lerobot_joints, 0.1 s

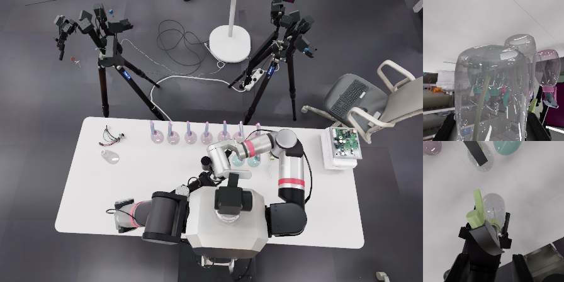R joints -103 -31 74 -118 -84 89 56, 204 38 316, 0 1 -100, -56 -83 0, 42. L joints -9 49 -61 -119 134 -22 25, 203 41 157, 56 -65 -51, 76 65 0, 65. Camera -6 52 1386, 32 2 -95, 5 -100 0
{"right_j1.pos": -102.7, "right_j2.pos": -31.0, "right_j3.pos": 74.3, "right_j4.pos": -117.7, "right_j5.pos": -84.3, "right_j6.pos": 89.1, "right_j7.pos": 55.6, "right_grip.pos": 48, "left_j1.pos": -9.5, "left_j2.pos": 49.4, "left_j3.pos": -61.3, "left_j4.pos": -119.3, "left_j5.pos": 133.8, "left_j6.pos": -22.5, "left_j7.pos": 24.8, "left_grip.pos": 74}

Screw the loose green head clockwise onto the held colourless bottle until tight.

{"right_j1.pos": -103.9, "right_j2.pos": -31.2, "right_j3.pos": 73.6, "right_j4.pos": -117.9, "right_j5.pos": -85.7, "right_j6.pos": 89.5, "right_j7.pos": 55.9, "right_grip.pos": 48, "left_j1.pos": -9.5, "left_j2.pos": 49.4, "left_j3.pos": -61.3, "left_j4.pos": -119.3, "left_j5.pos": 133.8, "left_j6.pos": -22.5, "left_j7.pos": 24.8, "left_grip.pos": 29}
